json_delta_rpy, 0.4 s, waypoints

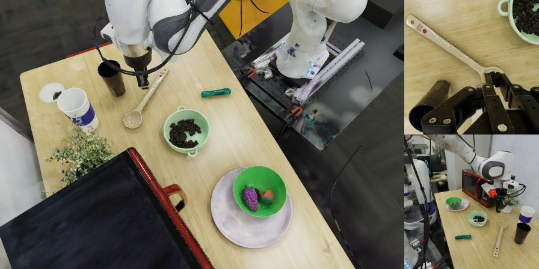R 549 -200 180, 1 -3 -100, 51 86 -2, 17. Camera 795 338 940, -30 -34 -89, -74 68 -1

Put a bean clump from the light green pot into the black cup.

{"arm": {"position": {"x": 27.1, "y": -152.0, "z": -1.4}, "rotation": {"roll": 2.1, "pitch": 0.5, "yaw": 1.3}, "grip": 0.00}}
